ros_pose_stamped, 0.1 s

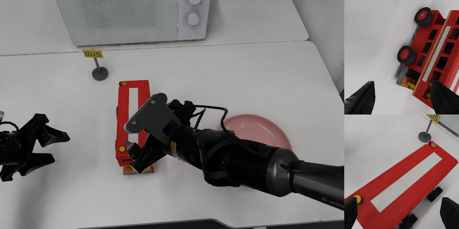R 289 -21 188, 60 50 -63, 71 -69 13, 89. L 278 177 148, 35 -56 -76, 42 -63 65, 59. Camera 0 -54 693, 53 -4 -85, -7 -100 0
right_pose: {position: {x: 0.2891, y: -0.0206, z: 0.1883}, orientation: {x: -0.821, y: -0.376, z: -0.415, w: 0.113}}
right_gripper: {position: 0.0893}
left_pose: {position: {x: 0.2778, y: 0.1765, z: 0.1480}, orientation: {x: 0.897, y: 0.271, z: 0.091, w: 0.337}}
left_gripper: {position: 0.0587}

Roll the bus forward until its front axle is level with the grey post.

right_pose: {position: {x: 0.2889, y: -0.0141, z: 0.1931}, orientation: {x: -0.872, y: -0.277, z: -0.394, w: 0.089}}
right_gripper: {position: 0.0896}
left_pose: {position: {x: 0.2678, y: 0.1880, z: 0.1608}, orientation: {x: 0.916, y: 0.185, z: 0.159, w: 0.319}}
left_gripper: {position: 0.0597}
